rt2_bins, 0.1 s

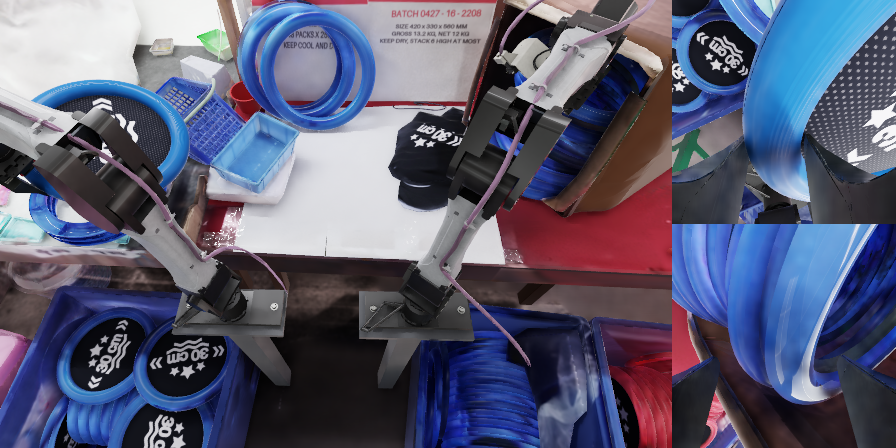R 345 -480 244, 52 -25 -82, 59 -58 56, 86. L 139 480 263, 29 22 -93, 86 -48 15, 39. Camera -261 -54 762, 53 4 -84, 3 -100 -3

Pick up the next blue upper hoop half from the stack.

0 128 128 128 128 128 128 1 106 134 128 127 127 150 255
